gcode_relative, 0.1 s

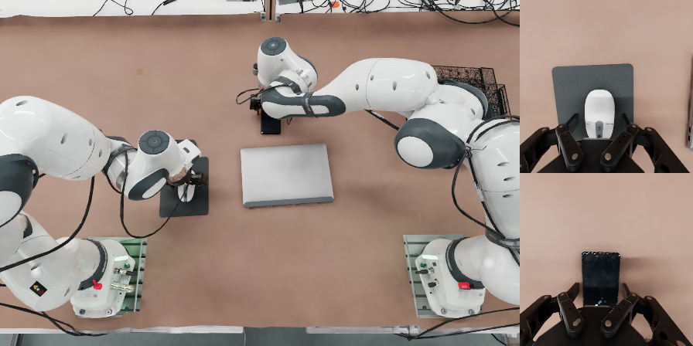R 535 2 8, 0 0 -100, 0 -100 0, 88. L 255 292 11, -1 1 -100, -1 -100 -1, 88. Camera -48 35 1022, 32 1 -95, -1 -100 -1

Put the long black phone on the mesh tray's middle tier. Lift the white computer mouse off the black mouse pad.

T2 G91 G1 X-0.8 Y-0.8 Z-1.7 A0.1 B0.1 C0.0 S88.0
